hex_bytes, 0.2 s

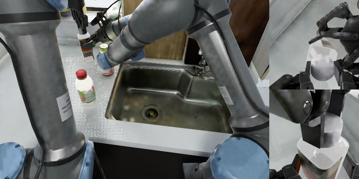R -256 535 825, -83 49 28, 32 0 95, 71. L -259 463 826, 0 100 1, 61 0 -79, 40. Camera 840, -1 74 68, 100 1 0

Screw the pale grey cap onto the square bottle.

800800800800800800A428057F78147FE801ABBFEE
